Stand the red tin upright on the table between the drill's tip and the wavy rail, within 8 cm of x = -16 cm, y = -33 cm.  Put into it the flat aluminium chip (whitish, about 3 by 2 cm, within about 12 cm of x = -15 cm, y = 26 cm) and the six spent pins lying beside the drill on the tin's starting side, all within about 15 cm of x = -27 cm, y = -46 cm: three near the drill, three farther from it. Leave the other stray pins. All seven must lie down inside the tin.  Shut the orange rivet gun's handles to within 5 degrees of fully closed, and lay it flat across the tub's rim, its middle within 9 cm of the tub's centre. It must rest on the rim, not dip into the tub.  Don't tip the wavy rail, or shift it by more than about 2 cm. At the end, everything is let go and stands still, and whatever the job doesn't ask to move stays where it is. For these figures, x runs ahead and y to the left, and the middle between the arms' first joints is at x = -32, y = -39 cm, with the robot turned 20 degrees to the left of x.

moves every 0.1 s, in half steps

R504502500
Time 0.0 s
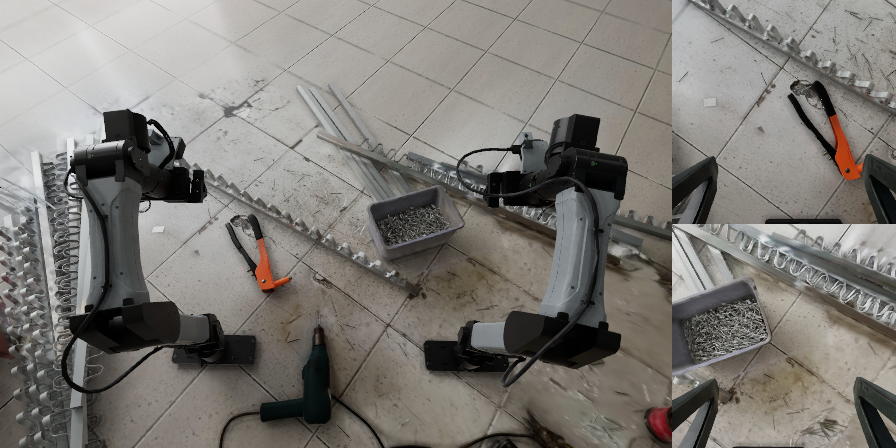C560 R588655354500589546600501499098 L411657357501590543600500498098

R516504503500506500500
R536510504498512500500
R558516507498518500500
R581524510498524500500
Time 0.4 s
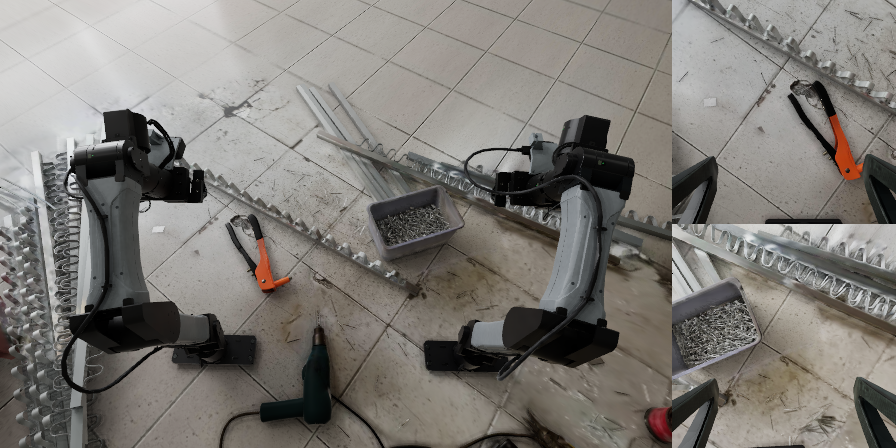C560 R593656353503589545600501492098 L411657357501590543600500498098

R600528507498528498500
R618532502498532498500
R634534492498536498500
R647540477498540498500
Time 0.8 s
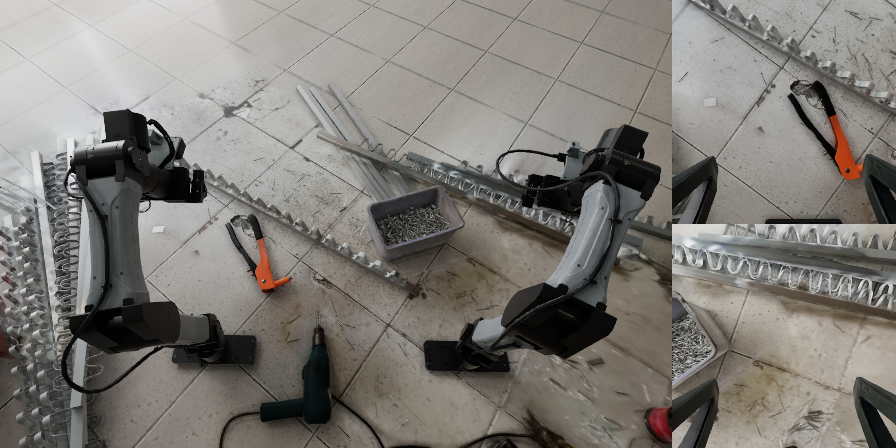C560 R615662351513591540595501468098 L411657357501590543600500498098

R656544460498544498500
R663548440498546498500
R666552418500548498500
R665556396498548498500
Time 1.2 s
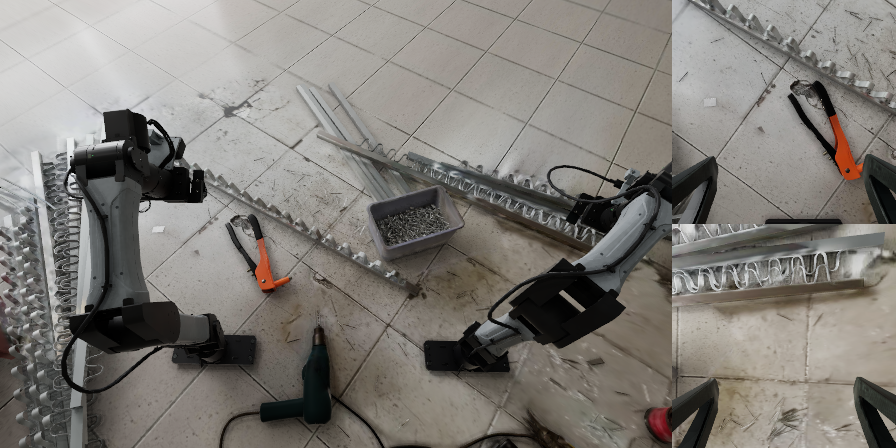C560 R642671338523592531580500441098 L411657357501590543600500498098

R656558374498548498500
R645558359500548500500
R628562340500548500500
R612562324500548500500
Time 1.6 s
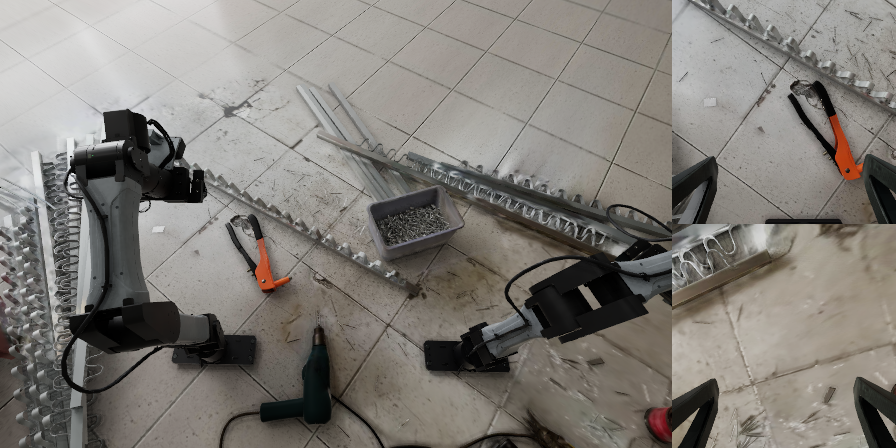C560 R663680315529593521560499420098 L411657357501590543600500498098

R589564317500546500500
R569562314502544500500
R547562316502542500500
R529560322502540500500
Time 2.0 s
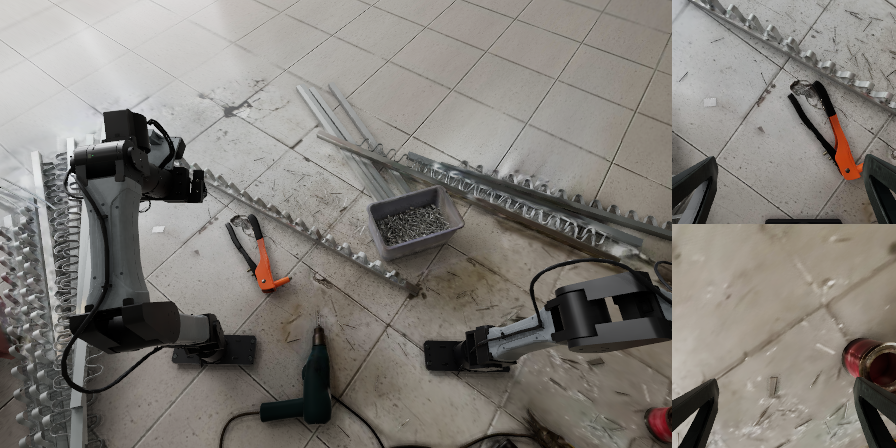C560 R674692277532594508528499404098 L411657357501590543600500498098

R512558333502536500500
R499554348502532500500
R489548364502528500500
R485542387504524498500
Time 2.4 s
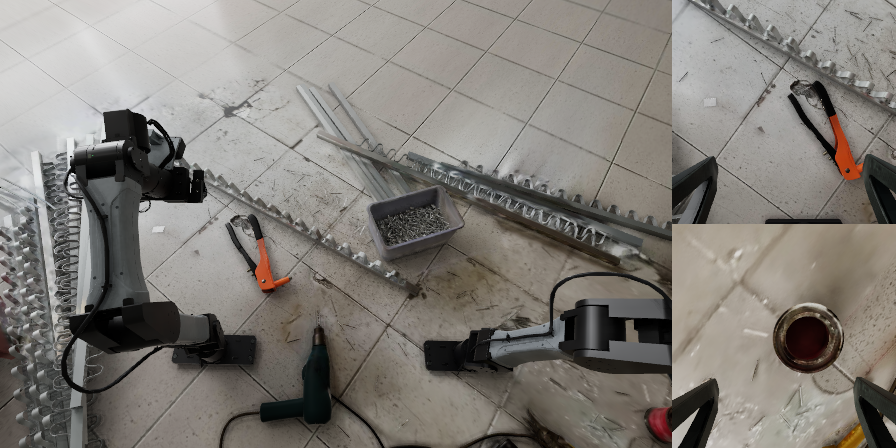C560 R672700250531595500505499400098 L411657357501590543600500498098

R484536411504518498500
R487530437504512498500
R494522464504504498500
R501514488
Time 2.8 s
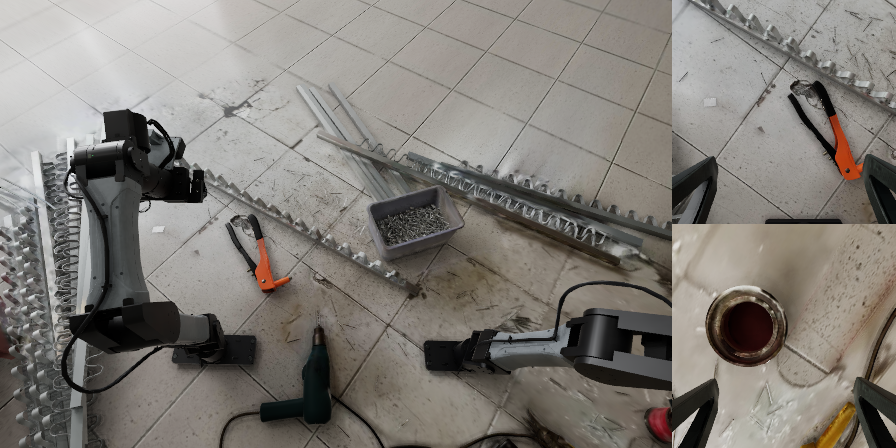C560 R669703238532595497496498400098 L411657357501590543600500498098

R504510502
R504510506504496500500
R502510506
R502510506
R502510506
R502510506
R502510506
R502508506
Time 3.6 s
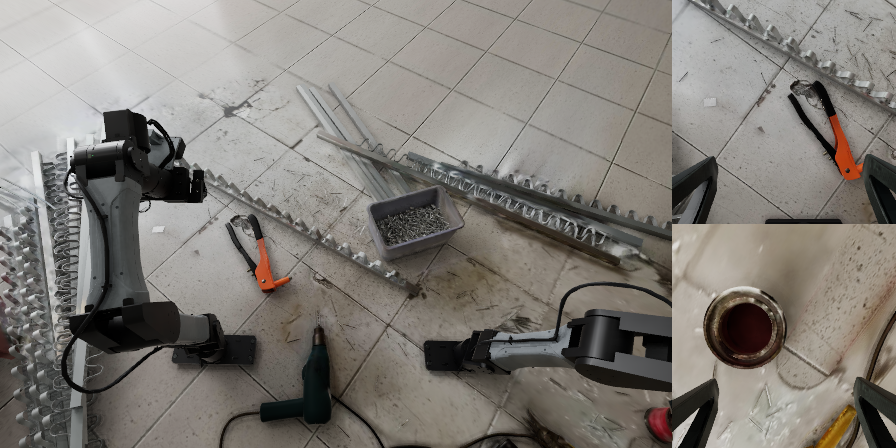C560 R670704238532595498497499400098 L411657357501590543600500498098

R502506504
R500502504
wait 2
R511508523502494500500
R524514547502488500500
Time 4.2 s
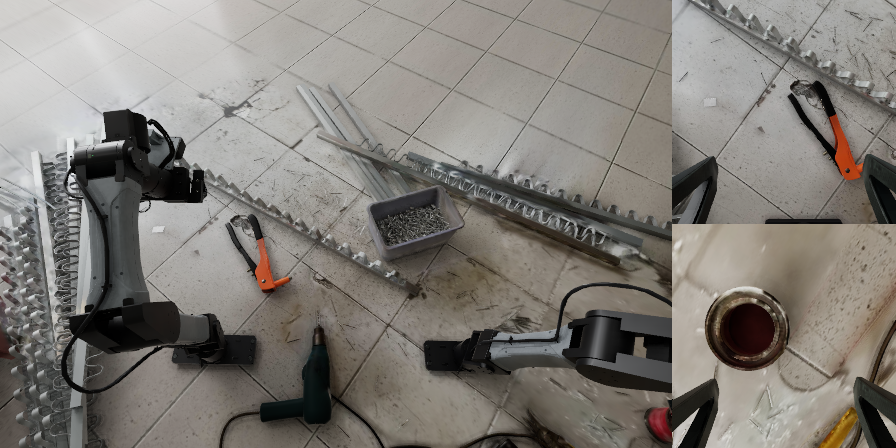C560 R670704238532595499497500400098 L411657357501590543600500498098

R532534550502486500500
R538550546502488500500
R527542525
R522540507
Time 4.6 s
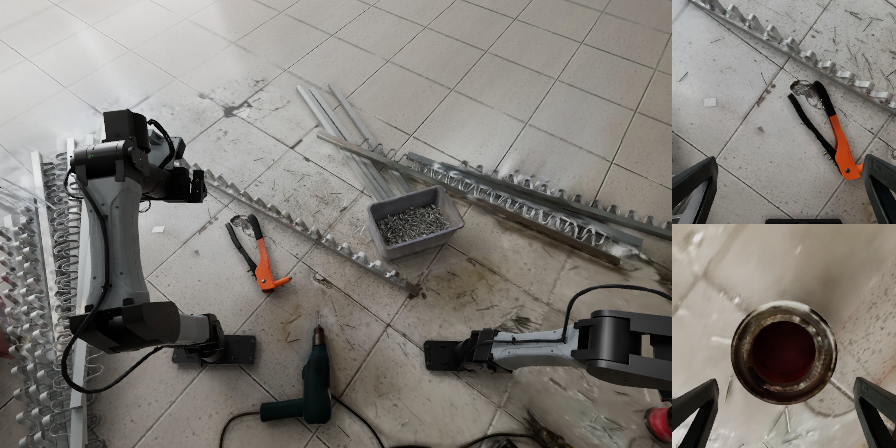C560 R674712246530595503505501400098 L411657357501590543600500498098

R522534501
R522534501
R518530503
R516524503
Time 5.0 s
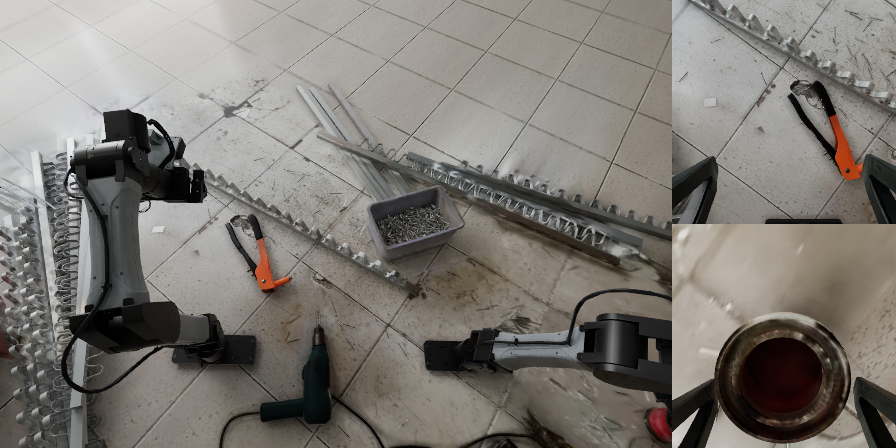C560 R677717246531595503506501400098 L411657357501590543600500498098

R516518501
R514518501
R512520503
R510520504
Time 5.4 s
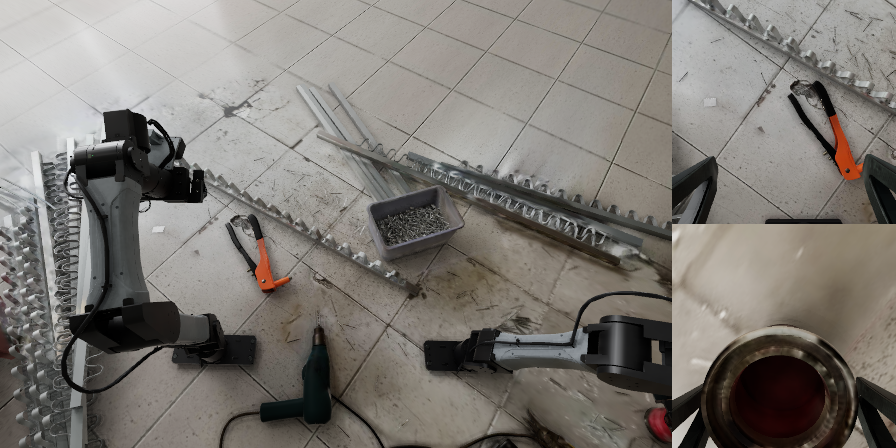C560 R678720246532595502505501400098 L411657357501590543600500498098

R510518504
R508516504
R506512504
R504508504
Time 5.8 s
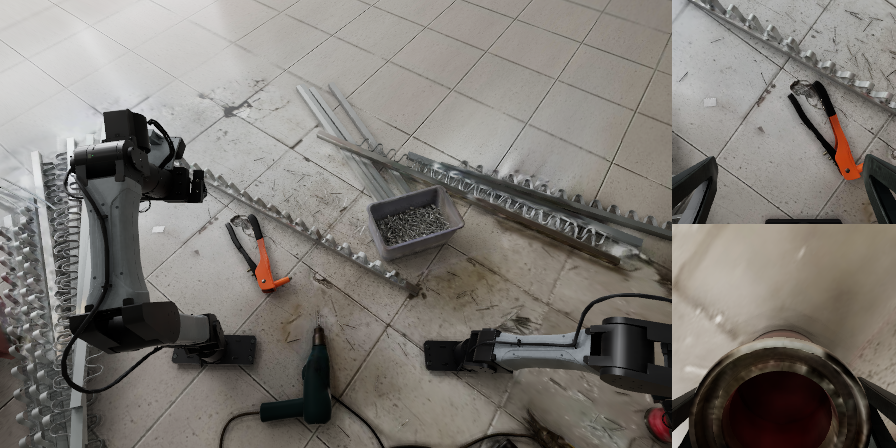C560 R679722246532595502506501400098 L411657357501590543600500498098

R504504502
R502502502
R500502504
R500502504
R500502504
R500502504
R500502504
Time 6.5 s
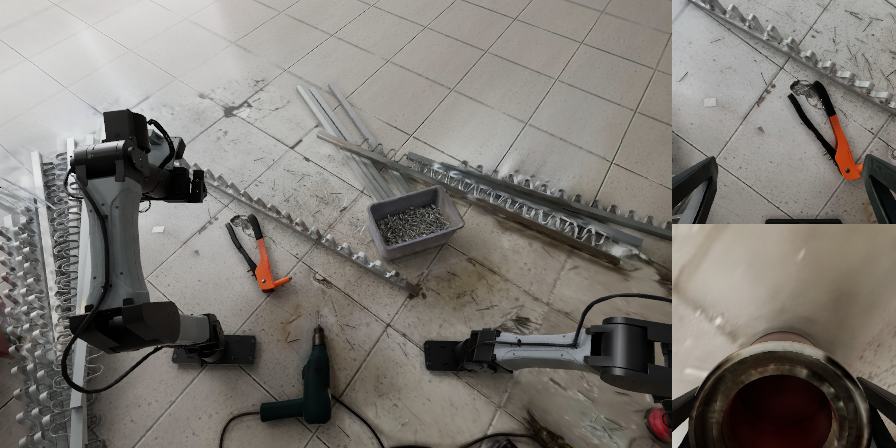C560 R679722246532595502505501400098 L411657357501590543600500498098

hold
hold
hold
hold
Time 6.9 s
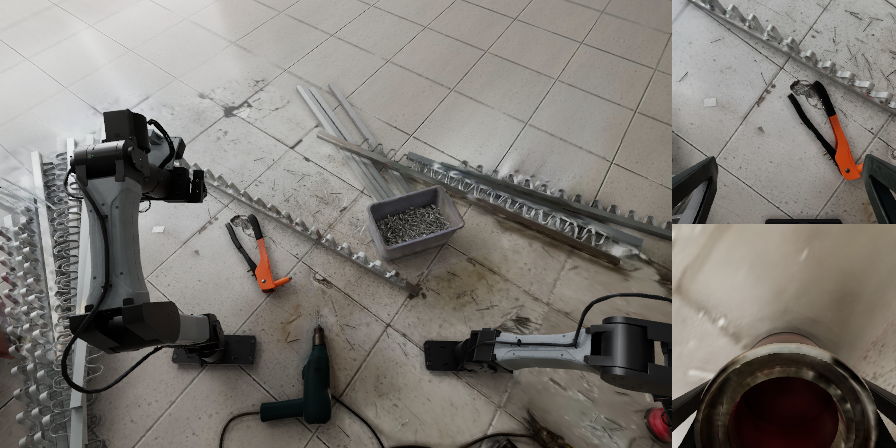C560 R680723246532595503504501400098 L411657357501590543600500498098

hold
hold
R500502498498500500467 L500500500500500500460
R500502498498500500467 L500500500500500500460
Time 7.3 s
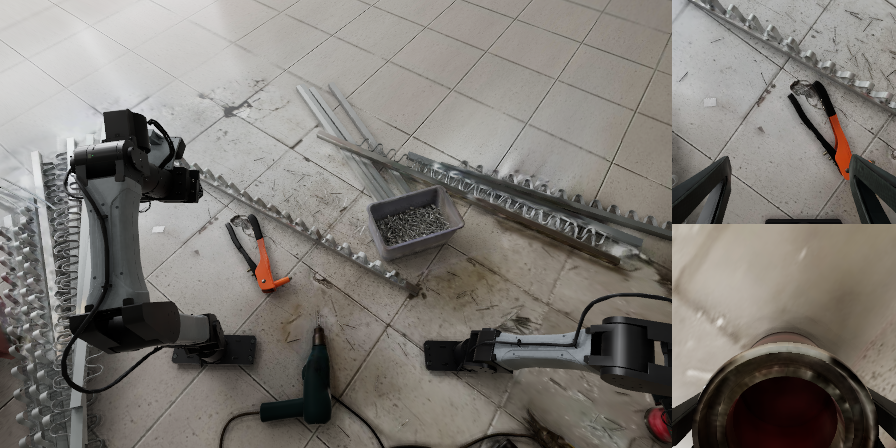C560 R679723246532595502504501400084 L411657357501590543600500498080

R500500498498500500482 L500500500500500500460
R500500498500500500493 L500500500500500500478
R500500498500500500493 L500500500500500500487
R500500498500500500493
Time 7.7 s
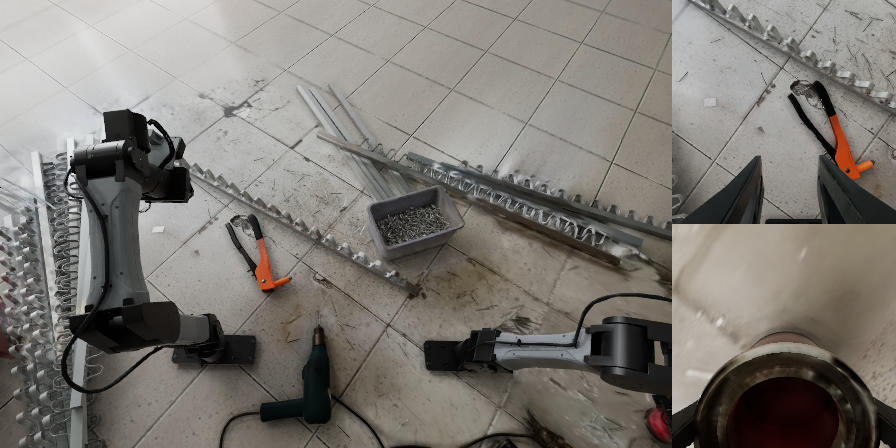C560 R679723246532595502504501400073 L411657357501590543600500498038

hold
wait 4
R496476502500494500490
R490454508500488500490
R483430523500480500490
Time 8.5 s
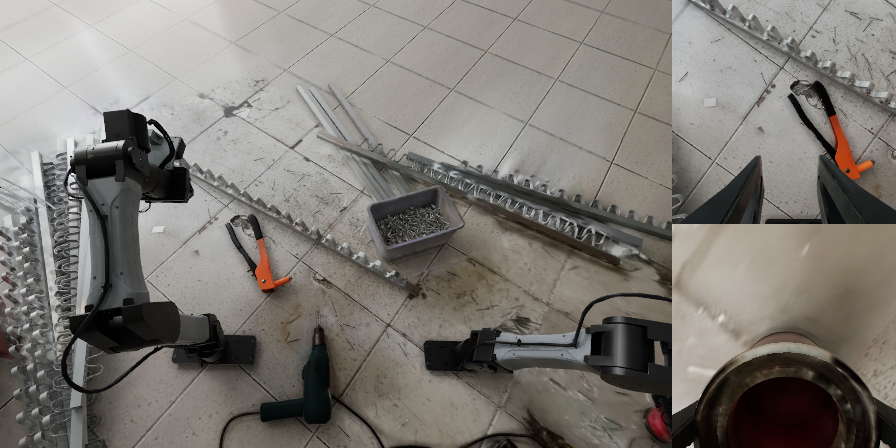C560 R679723246531595502505501400073 L411657357501590543600500498038

R480406535500474498490
R482388541500472494490
R485388561500470490490
R482402579499468488490
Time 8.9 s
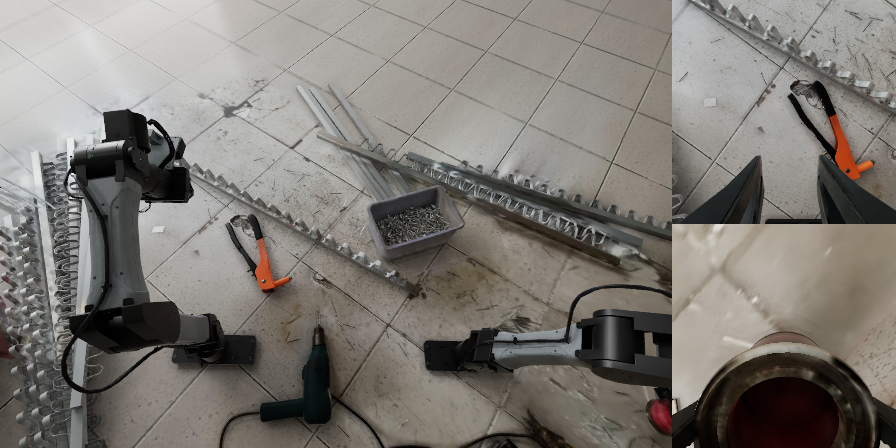C560 R675714250528596505514501401073 L411657357501590543600500498038

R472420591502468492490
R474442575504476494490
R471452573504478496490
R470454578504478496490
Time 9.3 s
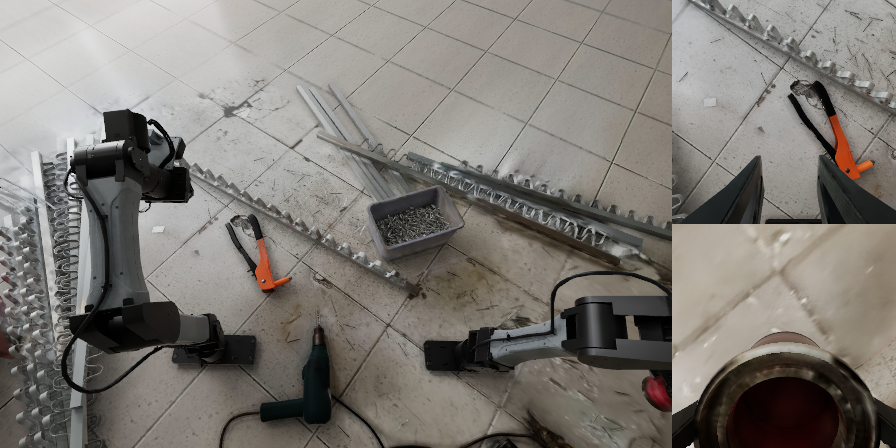C560 R672707263528596508528500404073 L411657357501590543600500498038

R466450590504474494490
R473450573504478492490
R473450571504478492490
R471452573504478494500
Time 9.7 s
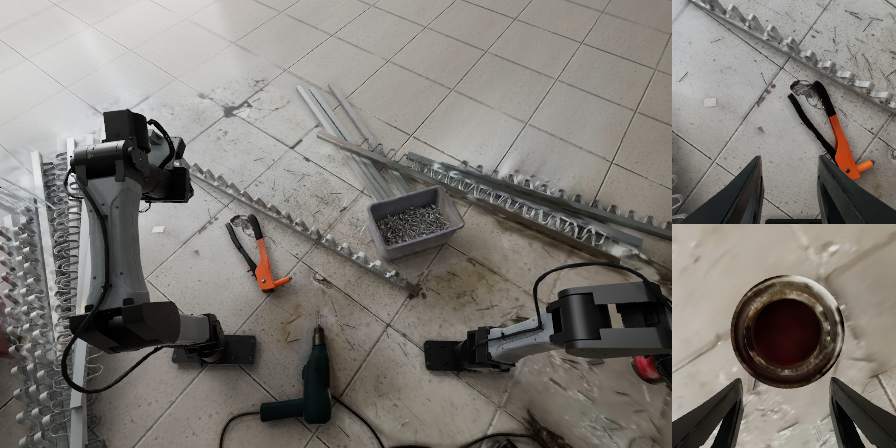C560 R669703273528595511537500407063 L411657357501590543600500498038

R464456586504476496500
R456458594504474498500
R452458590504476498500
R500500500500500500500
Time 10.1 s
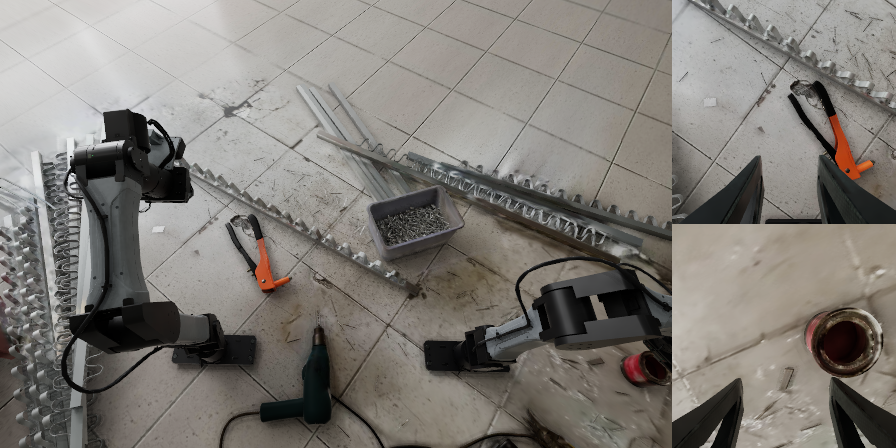C560 R665699288527595515551499414063 L411657357501590543600500498038

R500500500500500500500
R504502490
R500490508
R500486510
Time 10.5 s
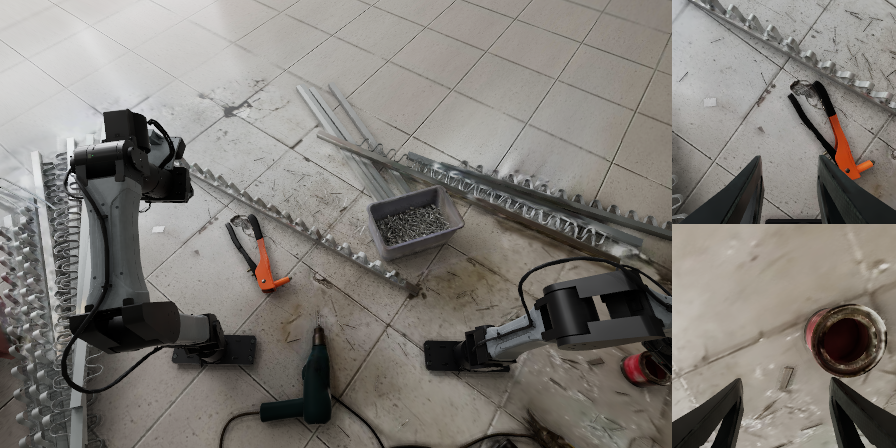C560 R665701286525596514549500413063 L411657357501590543600500498038

R500486506
R500486504
R500486504
R510492492502504496535
R519496477502512494535
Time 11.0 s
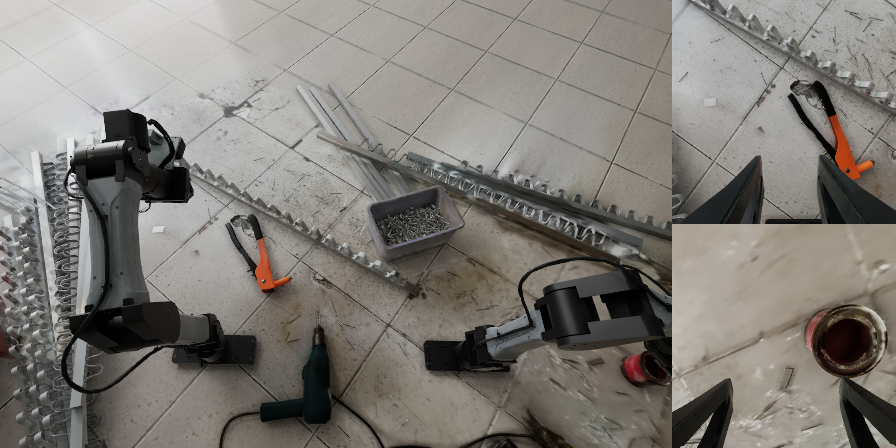C560 R665701286525596514549500413078 L411657357501590543600500498038

R528500465504518494520
R534504458504520494500
R534506462504520494500
R533498470504516492500
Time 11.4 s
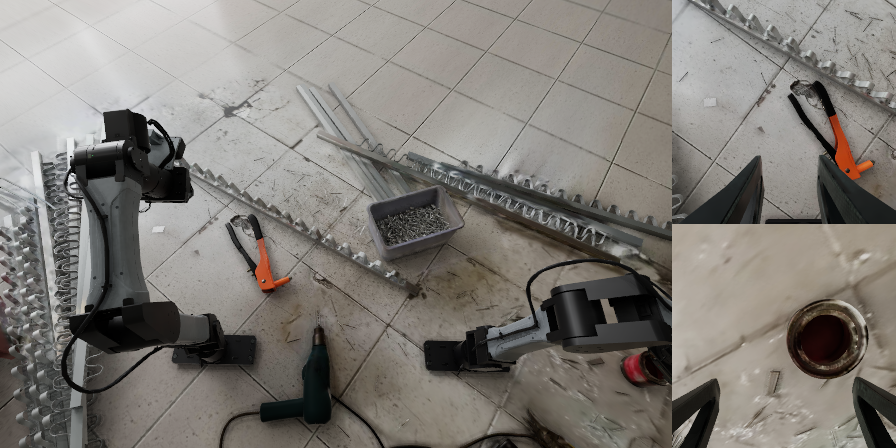C560 R668703280527596513541501409097 L411657357501590543600500498038

R529490479502512492500
R527488481502510492500
R525490483502510494500
R523492481502510494500
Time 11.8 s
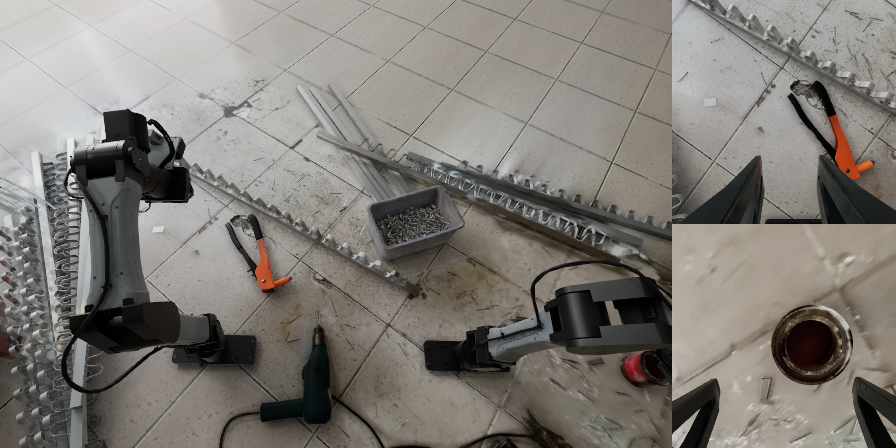C560 R670704278529595512537500407097 L411657357501590543600500498038

R521494479502510494500
R521492479502510494500
R521492483502508494500
R517490487502506494500
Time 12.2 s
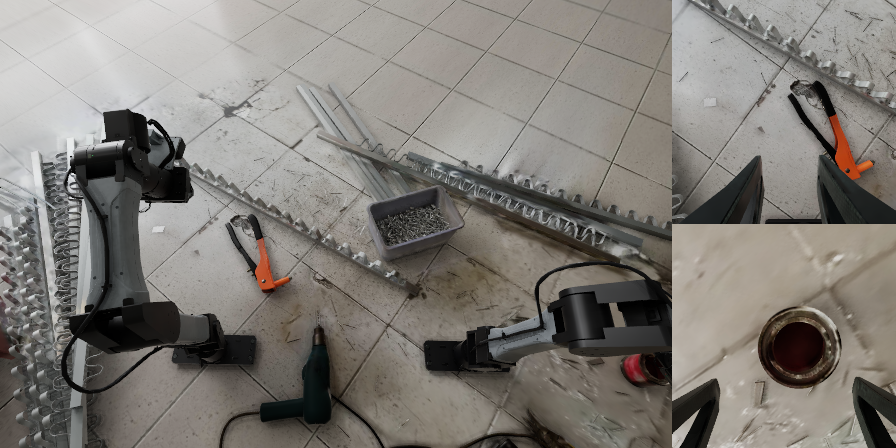C560 R672705276530595511533501406097 L411657357501590543600500498038

R516488491502504496500
R512488493
R512488495
R508490496
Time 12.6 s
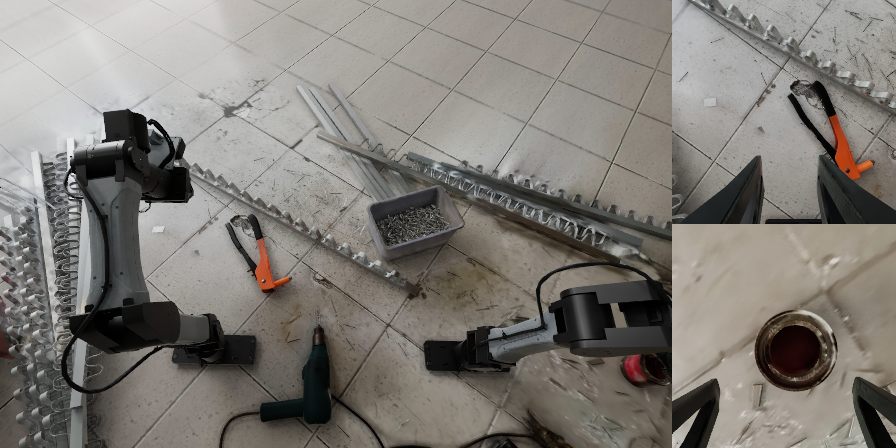C560 R673704275530595511533500405097 L411657357501590543600500498038

R508490496
R508490496
R508490496
R508490496
R506492498
R502494500
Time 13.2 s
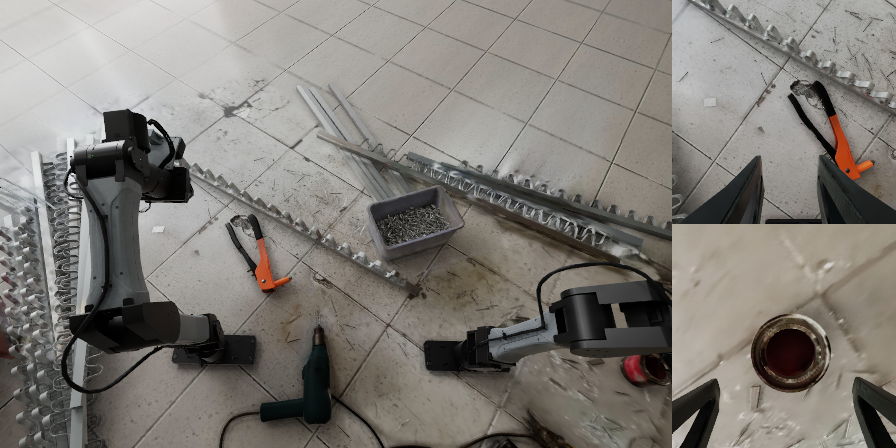C560 R674703275532594511532500405097 L411657357501590543600500498038

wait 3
R498512500
R498526500
R506546504
R512562507
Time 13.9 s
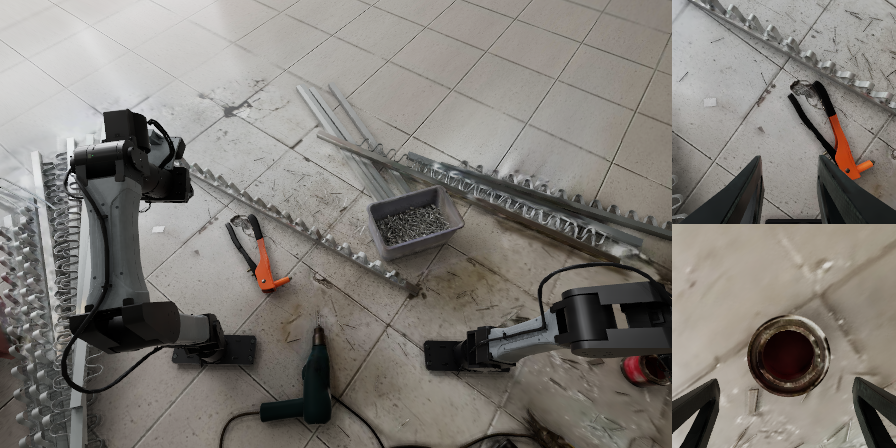C560 R674706274531594511531500405097 L411657357501590543600500498038

R512552507
R514546507
R514538507
R512538509
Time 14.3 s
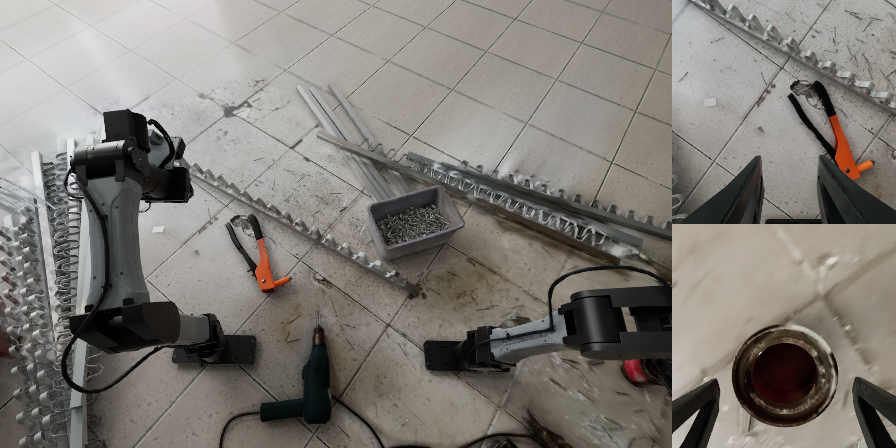C560 R676713274531594511530501405097 L411657357501590543600500498038

R508538510
R507532512
R507528512
R505528512
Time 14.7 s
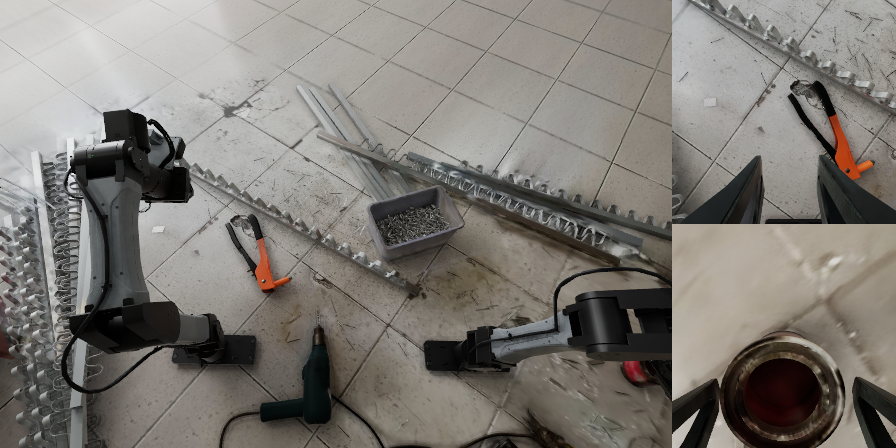C560 R678716274532594511530501405097 L411657357501590543600500498038

R503530512
R503530512
R501528512
R498522510
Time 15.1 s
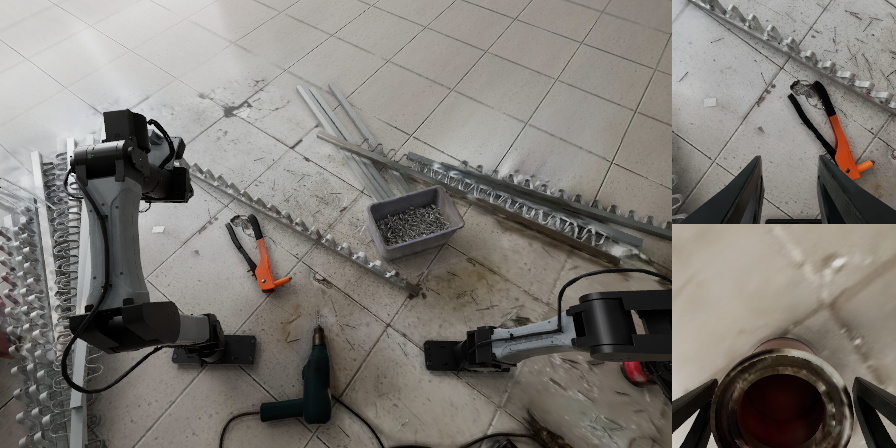C560 R679719275532594511530501405097 L411657357501590543600500498038

R496516510
R494514510
R494514510
R494514510
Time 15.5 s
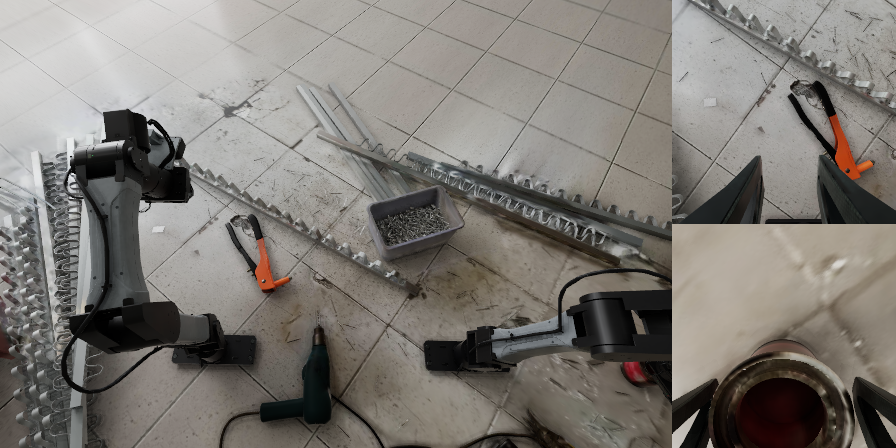C560 R679719275532594511530500405097 L411657357501590543600500498038

R492514508
R492514508
R492514508
R492514510
R492514510
R494512508
R496508506
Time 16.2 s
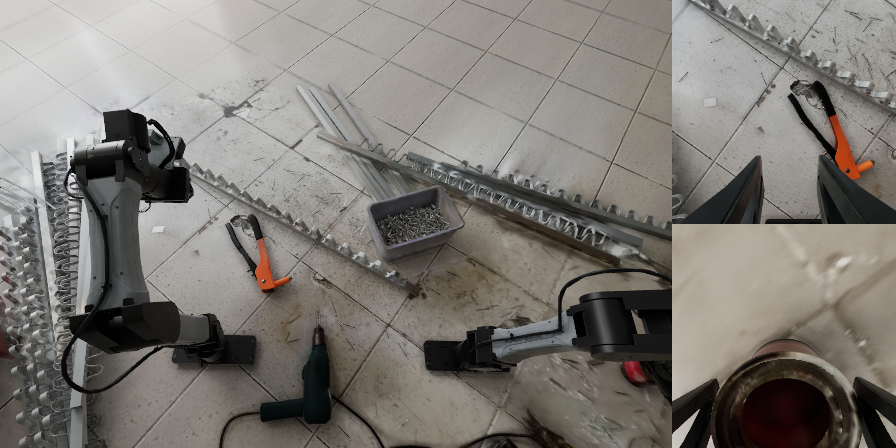C560 R679720275532594511530501405097 L411657357501590543600500498038

R496508504
R496508504
R496508506
R496508506
R496508504
R496508504
R496508506
R496508504
R496508504
R496508506
R496508506
R496508504
R496508506
R496508504498500500469
R496508504498500500469
R496508506498498500482
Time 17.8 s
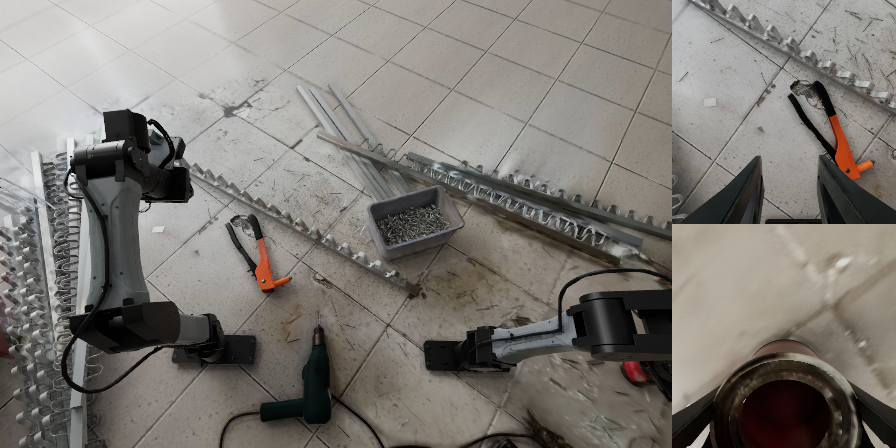C560 R679720275532594511530501405073 L411657357501590543600500498038

R494508504498498500493
R494508504498498500493
R494508504498498500493
R494508506
R494508504
R490486508498494502490
R487466513498488502490
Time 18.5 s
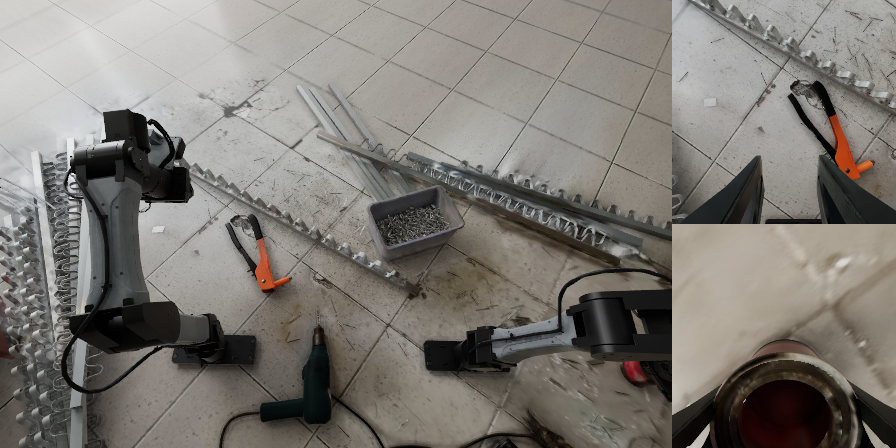C560 R679720275533594511530500405073 L411657357501590543600500498038

R477438523498482502490
R471414531500476500504
R473404531500476496500
R472402543500474492490
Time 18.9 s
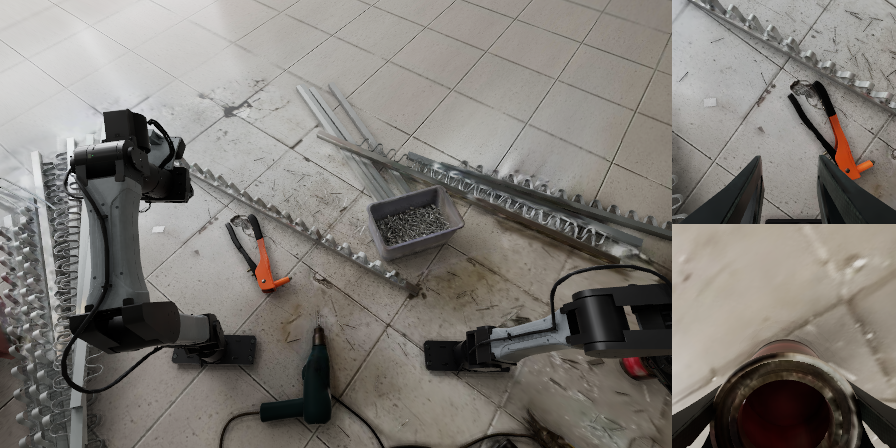C560 R675713279529595513538501407073 L411657357501590543600500498038

R465410556500472494490
R455418570502470496490
R465432554502476496504
R465434554502478496500
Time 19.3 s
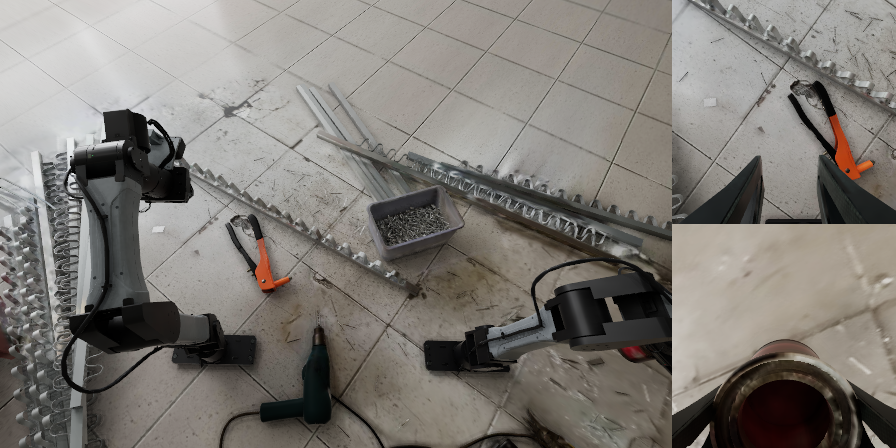C560 R670705288527595516549501413073 L411657357501590543600500498038

R463436556502478494490
R457432570502476494490
R465438556502480492490
R459442554502480494490
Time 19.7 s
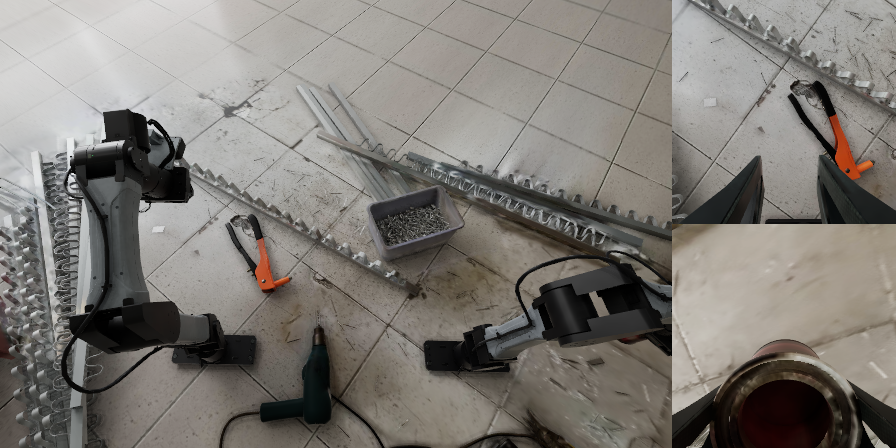C560 R665699297525595519558501418073 L411657357501590543600500498038

R455448556502480496504
R447446565502478496500
R439448571502476496490
R435450567502478496490
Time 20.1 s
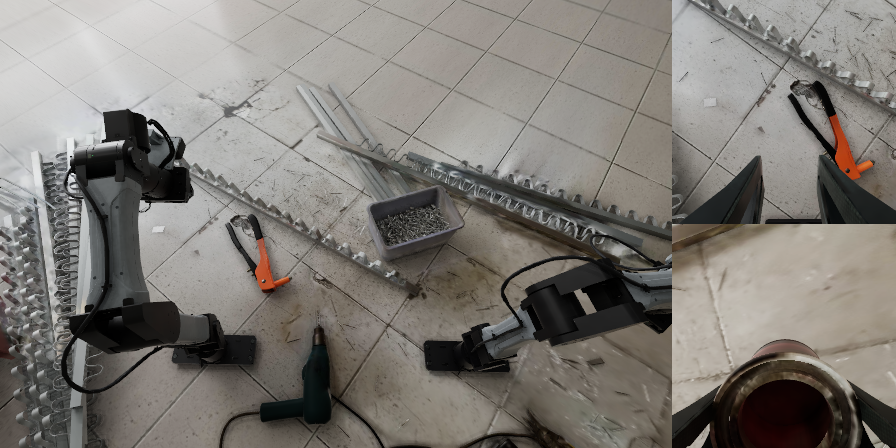C560 R658694308523595522568501427073 L411657357501590543600500498038

R439458557502482496490
R434468553502484498504
R430476551500484500500
R438480541500486500490
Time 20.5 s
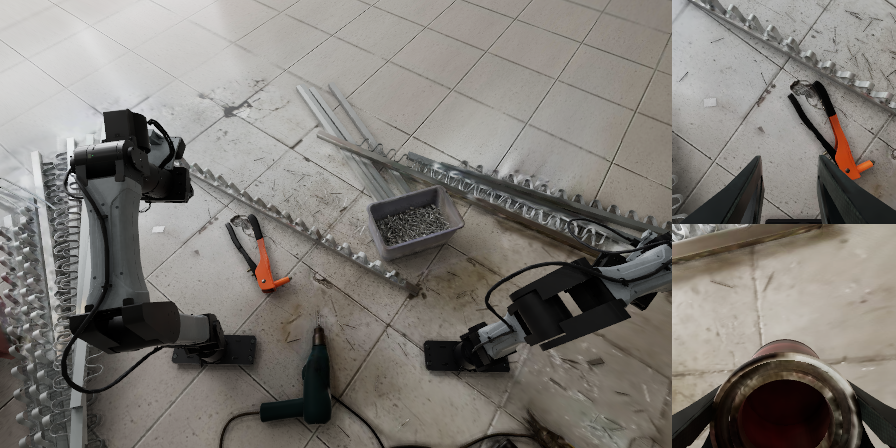C560 R649690318521594526576501435073 L411657357501590543600500498038

R436482541500486498490
R434484541500486498490
R444484533500488496504
R444484535500488496500
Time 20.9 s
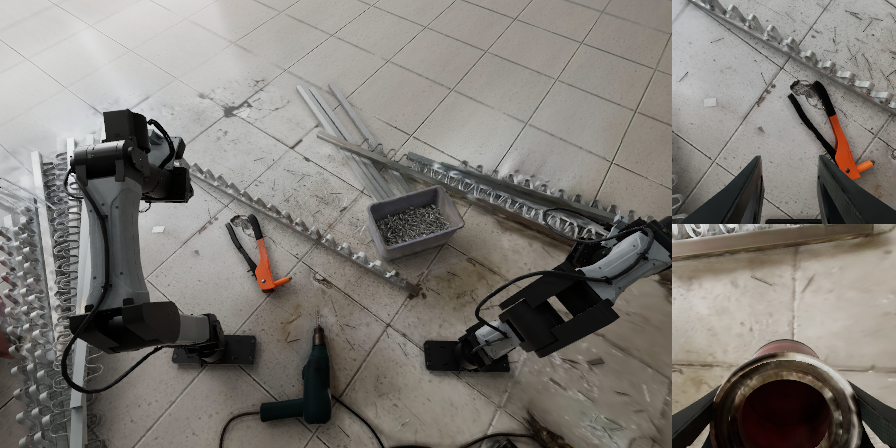C560 R640690326517594528582502443073 L411657357501590543600500498038

R442486537500488496490
R453488526498492496490
R449488530500490496490
R448488533500490496504
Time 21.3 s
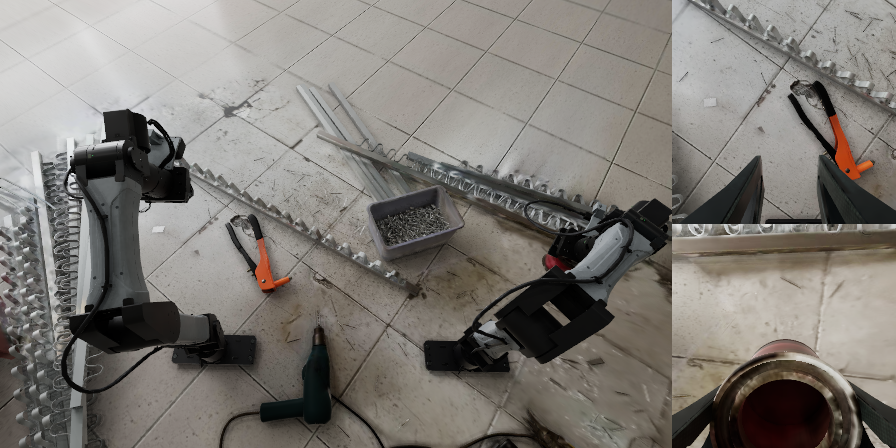C560 R631690333515595529586502450073 L411657357501590543600500498038

R436488541500486496500
R430486547502484496490
R432486539502486496490
R434488535502486496490
